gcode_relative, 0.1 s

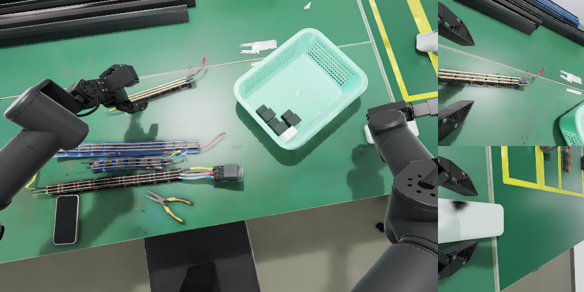R 342 -818 52, -4 -67 -74, -100 7 0, 86. L 612 35 124, 44 -39 -81, -90 -27 -36, 100. Camera 234 -161 808, 20 -4 -98, -17 -99 0

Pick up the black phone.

T1 G91 G1 X1.0 Y1.0 Z0.6 A0.3 B-0.2 C0.2 S97.7
T2 G91 G1 X0.0 Y0.0 Z0.0 A0.0 B0.0 C0.0 S99.7
